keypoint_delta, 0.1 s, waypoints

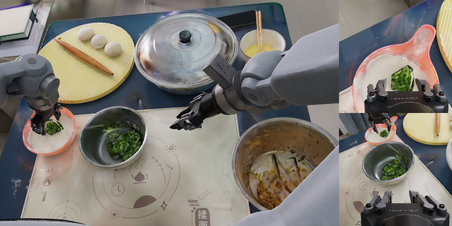R -71 674 430, -65 73 20, 44 15 88, 34. L -487 805 528, -32 94 13, 49 4 87, 62. Camera 856, -11 82 56, 99 13 0

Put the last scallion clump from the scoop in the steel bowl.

R500500500498499497502501504 L501500502495502492500499499
